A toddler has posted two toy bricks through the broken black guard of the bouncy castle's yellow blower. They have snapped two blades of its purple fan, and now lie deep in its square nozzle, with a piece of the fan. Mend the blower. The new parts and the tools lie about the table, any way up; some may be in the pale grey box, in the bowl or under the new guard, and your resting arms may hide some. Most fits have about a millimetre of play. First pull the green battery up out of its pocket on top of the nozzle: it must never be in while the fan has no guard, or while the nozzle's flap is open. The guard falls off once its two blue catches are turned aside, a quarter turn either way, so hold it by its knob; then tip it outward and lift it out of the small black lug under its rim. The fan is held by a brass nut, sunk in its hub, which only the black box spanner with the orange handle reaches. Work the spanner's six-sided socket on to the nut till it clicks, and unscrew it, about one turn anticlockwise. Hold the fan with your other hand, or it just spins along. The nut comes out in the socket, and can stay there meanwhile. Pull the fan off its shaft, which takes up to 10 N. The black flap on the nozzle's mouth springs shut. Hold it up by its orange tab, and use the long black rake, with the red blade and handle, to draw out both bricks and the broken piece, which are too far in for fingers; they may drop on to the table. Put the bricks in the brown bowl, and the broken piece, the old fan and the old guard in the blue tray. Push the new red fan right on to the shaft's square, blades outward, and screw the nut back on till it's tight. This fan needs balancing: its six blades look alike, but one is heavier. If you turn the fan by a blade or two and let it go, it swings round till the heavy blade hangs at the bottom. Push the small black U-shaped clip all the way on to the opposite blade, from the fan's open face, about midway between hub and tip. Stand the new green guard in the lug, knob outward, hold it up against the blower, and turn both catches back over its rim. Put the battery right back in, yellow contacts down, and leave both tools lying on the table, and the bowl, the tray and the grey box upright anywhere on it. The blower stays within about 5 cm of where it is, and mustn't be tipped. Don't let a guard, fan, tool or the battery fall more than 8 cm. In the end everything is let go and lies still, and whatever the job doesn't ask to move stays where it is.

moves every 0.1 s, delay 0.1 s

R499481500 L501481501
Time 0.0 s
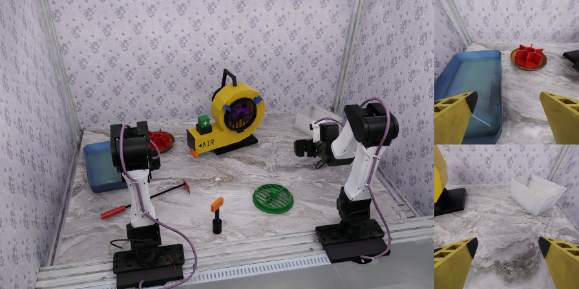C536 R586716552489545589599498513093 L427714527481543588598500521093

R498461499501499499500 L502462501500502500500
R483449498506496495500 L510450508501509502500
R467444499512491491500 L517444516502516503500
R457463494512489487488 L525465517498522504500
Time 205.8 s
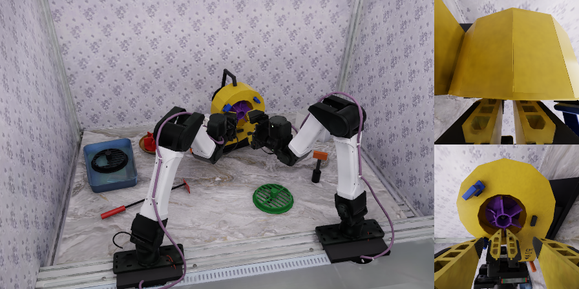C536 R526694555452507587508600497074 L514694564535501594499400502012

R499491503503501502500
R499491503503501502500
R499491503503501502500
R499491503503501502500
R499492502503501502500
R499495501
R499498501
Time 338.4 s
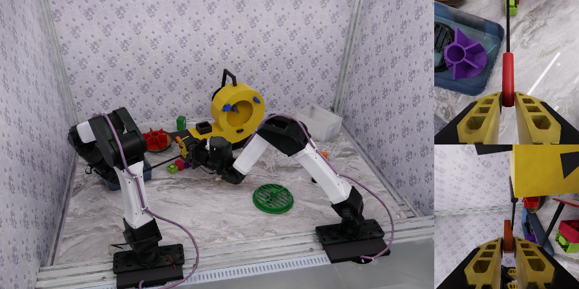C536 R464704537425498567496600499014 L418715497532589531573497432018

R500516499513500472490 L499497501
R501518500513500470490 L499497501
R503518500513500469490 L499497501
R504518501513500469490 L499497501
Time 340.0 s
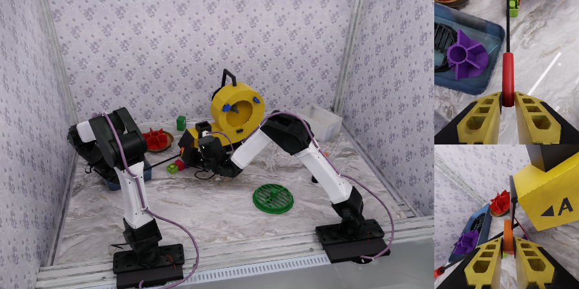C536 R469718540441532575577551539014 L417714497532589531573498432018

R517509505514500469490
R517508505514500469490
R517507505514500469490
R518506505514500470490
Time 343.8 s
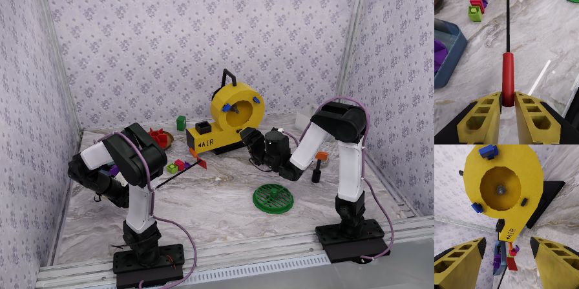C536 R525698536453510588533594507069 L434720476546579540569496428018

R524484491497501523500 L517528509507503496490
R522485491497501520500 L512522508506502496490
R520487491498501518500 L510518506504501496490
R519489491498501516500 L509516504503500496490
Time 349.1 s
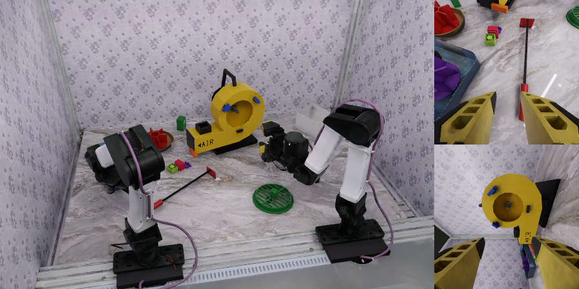C536 R536692534455500589500600500071 L440716496546571554577498437036

L483482559510481505500
L481484559510480506500
L479483561510480506492
L477480563511480507492
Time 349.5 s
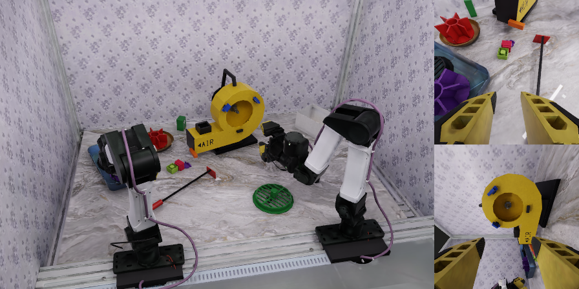C536 R536692534455500589500600500071 L441715507541569560583499445034

L476477565512480507500
L476473568514480508500
L477471569515480507500
L477471568516480507500
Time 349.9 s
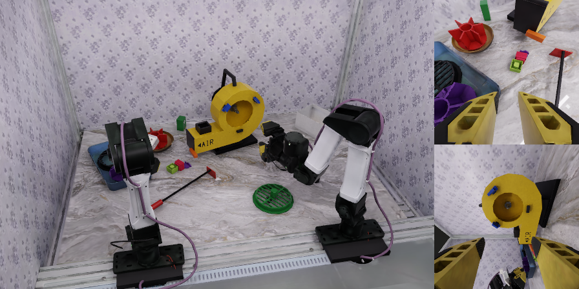C536 R536692534455500589500600500071 L441716522532568567590500457029

L477471568517481505500
L478471569517483504500
L479471569518484503500
L481470569519485502500
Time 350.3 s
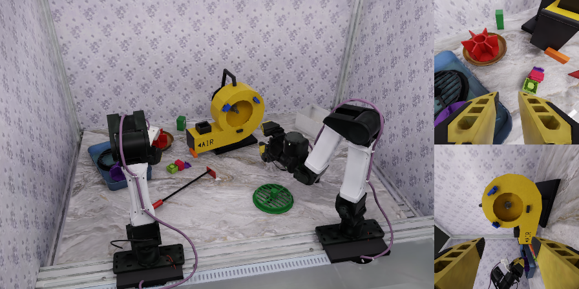C536 R536692534455500589500600500071 L440716537525564573594500467029

L483471568519486501500
L484471565519487500500
L483470553518489501500
L484469547518490502500
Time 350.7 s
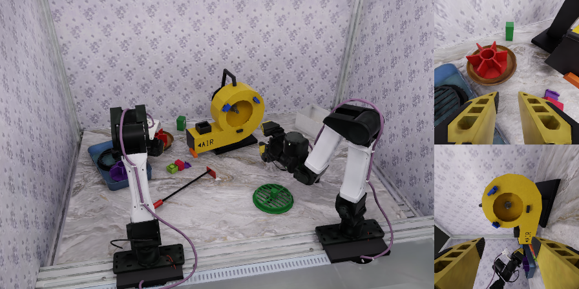C536 R536692534455500589500600500071 L440717550523559577596498473029

L485469543517491502500
L486470543516491502500
L486471540515492502500
L486471536515492503500
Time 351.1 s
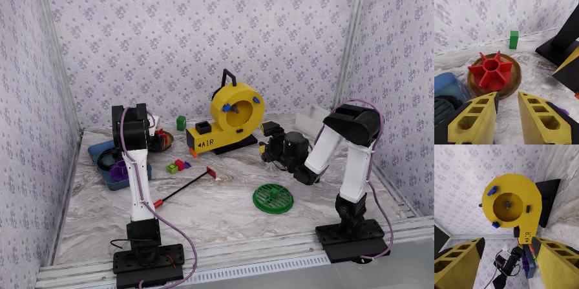C536 R536692534455500589500600500071 L440717557522555581597495476029

L486472533514492503500
L486472531514493504500
L486472530514493504500
L486472530514493504500
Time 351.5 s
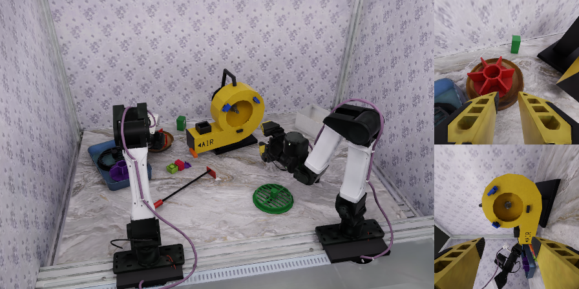C536 R536692534455500589500600500071 L440717561522552583597494478029

L487473529513493504500
L487472526513493504500
L487472523512493505500
L486472521512493505500
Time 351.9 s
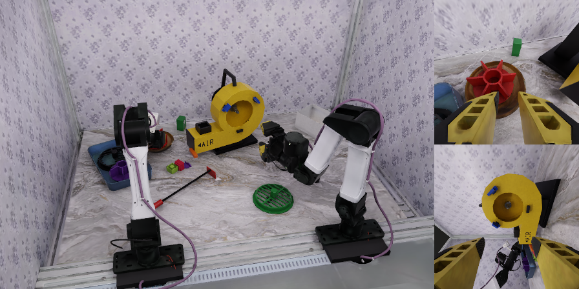C536 R536692534455500589500600500071 L440717564522550583597493478029

L486473521512493505500
L486473521512494505500
L486473520512494505500
L486473520511494505500
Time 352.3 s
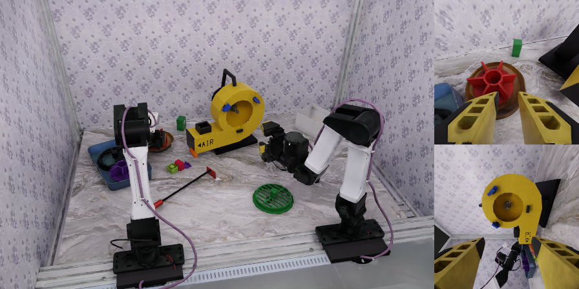C536 R536692534455500589500600500071 L440717564522550584597493479029

L486473520511494505500
L486473520511494505500
L486474519511494505500
L487475519511494505500
L488477517510494505500
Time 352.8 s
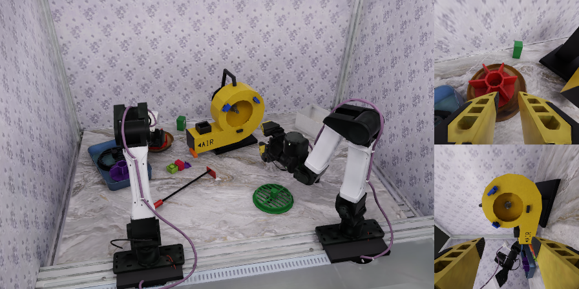C536 R536692534455500589500600500071 L439715565521548585598494479029

L489481514509495504500
L490482513508495504500
L490481513508495504500
L490482513508495504500
L490482513508496504500
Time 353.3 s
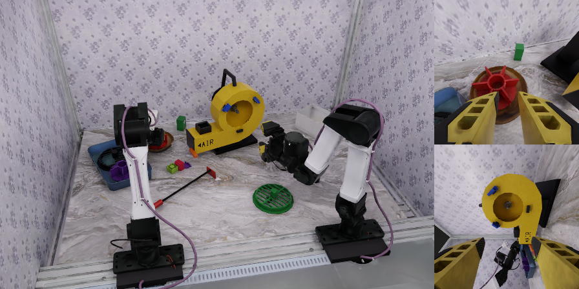C536 R536692534455500589500600500071 L439715565520548585598495480029

L491482513508496504500
L491482513508496504500
L491482513508496504500
L491482513508496504500
L491482513508496504500
L492483512507496503500
L494488508505497502500
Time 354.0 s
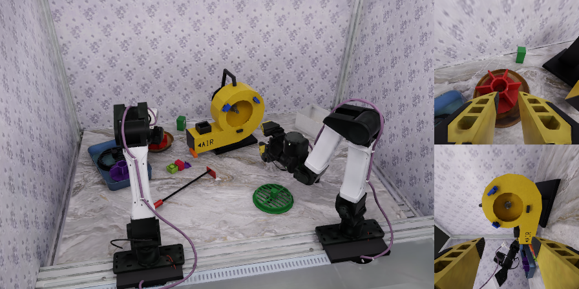C536 R536692534455500589500600500071 L437712568517545588598498482029

L497494504503498501500
L499498501
hold
hold
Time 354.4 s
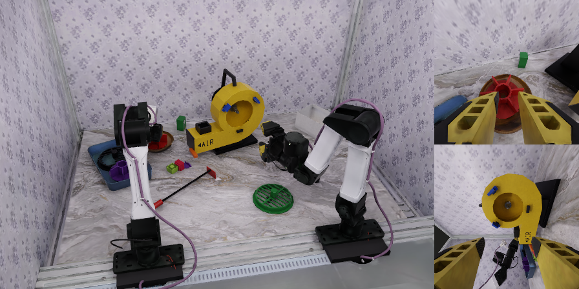C536 R536692534455500589500600500071 L437710569516543589599499483029

hold
hold
hold
hold
L500502499
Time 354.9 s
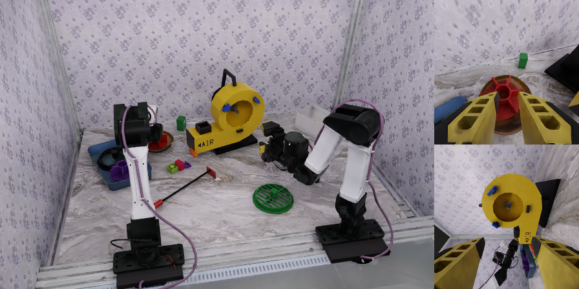C536 R536692534455500589500600500071 L437710569516542589599499483029

L500502499
L500503498500494501500
L501504498501487501500
L502506496501481501500
L501507494501478501500
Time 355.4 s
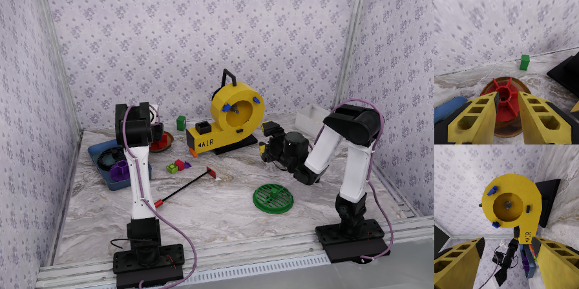C536 R536692534455500589500600500071 L438710570510541591599500489029

L495504494502476501500
L490501494503474501500
L488501494503473501500
L489503492502472501500
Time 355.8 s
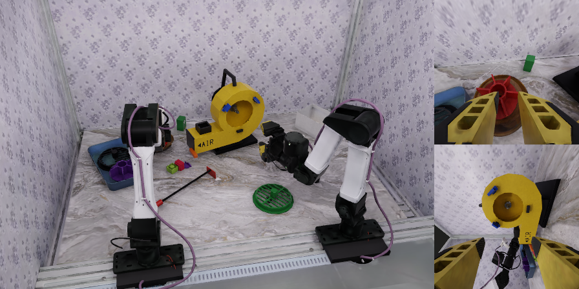C536 R536692534455500589500600500071 L441711569489539591599502512028

L489507491501472501500
L489510491501472501500
L487512492501474501500
L487511494502477501500
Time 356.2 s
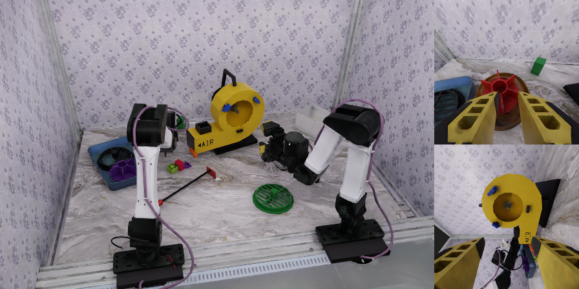C536 R536692534455500589500600500071 L442714567468539586594503534028

L487509497502483501500
L488509498502489501500
L490505499502493501500
L493505500502496501500
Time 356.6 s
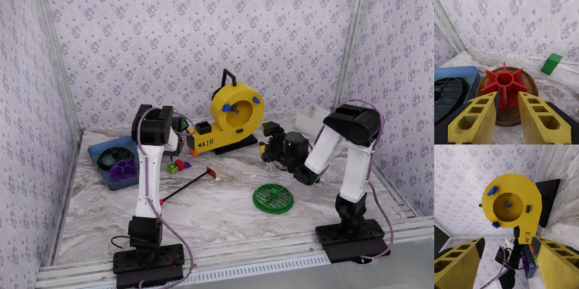C536 R536692534455500589500600500071 L440719567458538582590504544028

L494506500502497501500
L495508500
L495507499
L495507498
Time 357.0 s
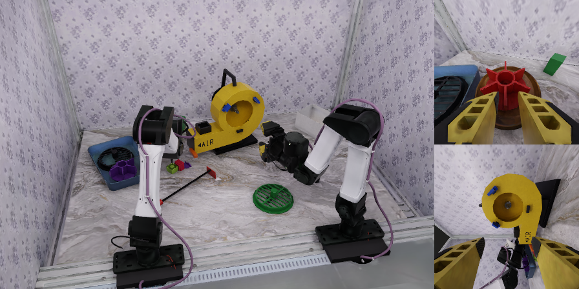C536 R536692534455500589500600500071 L440720567457536583589503545028

L496507498
L496511498
L496513497
L496510497
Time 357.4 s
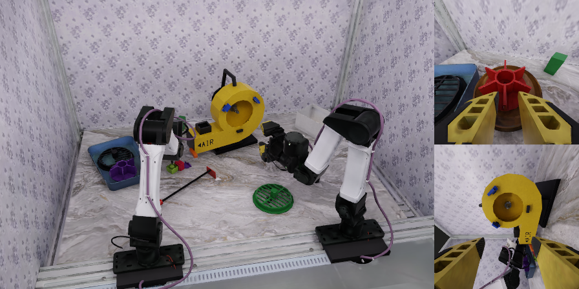C536 R536692534455500589500600500071 L440722567457535583589502546028

L496505497
L496503497
L496503497
L496503497
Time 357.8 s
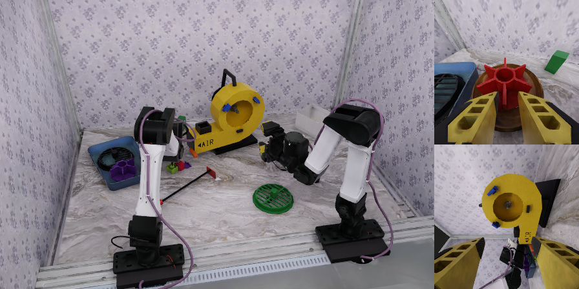C536 R536692534455500589500600500071 L440723568457535583589502546028

L496504496
L496504496
L496504497
L496504496
L496504496
L496504496
L496504496
L496504496
L496504497
L497504497
L497504497
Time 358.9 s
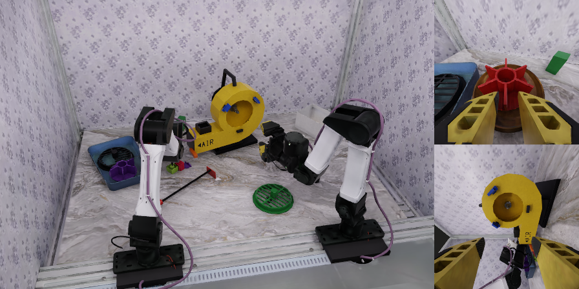C536 R536692534455500589500600500071 L439722567456535583589503546028

L498504497
L498505497
L498504497
L498505497
L498504497
L498504497
L498504497
L498505497
L498504497
L498504498
L499505497
L499504497
L499505497
L498504497
L498504497
L499504498
L499504498
L499504497
L499504497
L499504498
L499504498
L499504497
L499504497
L498504497
L498507497498499499500
L498509497
L499509497
L499508497
L499507497
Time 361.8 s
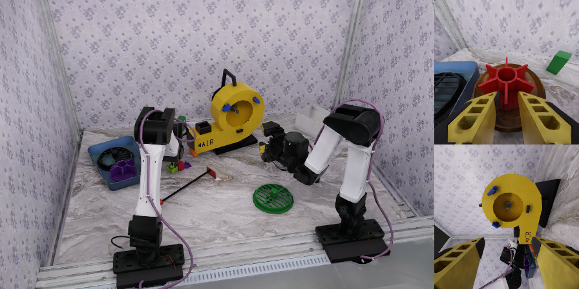C536 R536692534455500589500600500071 L439723567455535582588502547028

L499505498
L498506498
L499506498
L499505498
L499505498
L498505498
L498505498
L499505498
L499505498
L499505498
L499505498
L499505498
L499505498
L499504498
L500503498
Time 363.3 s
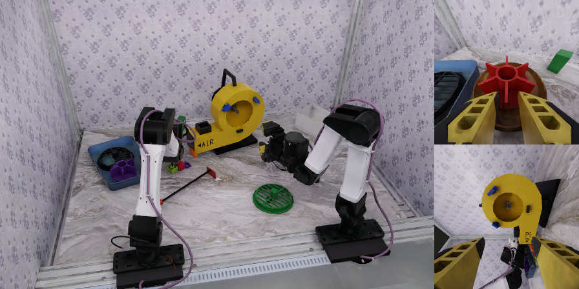C536 R536692534455500589500600500071 L439724567455536582588502547028

L500503498
L500503498
L499503498
L499503498
L499503498
L500503498
L500503498
L500503498499500499472
L500503498499500499472
L500503498499500500490
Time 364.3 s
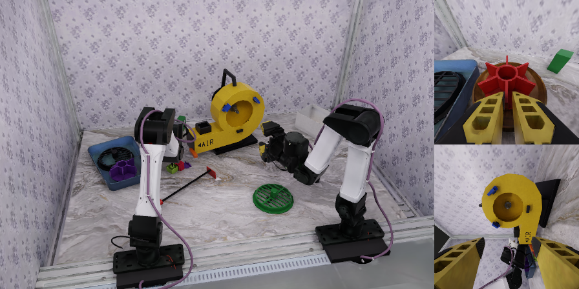C536 R536692534455500589500600500071 L439724567455536582588502548004

L501502499
L501503499
L500503499
L500493499
L500483498
L501470497
L501458496
L503440491500502502497
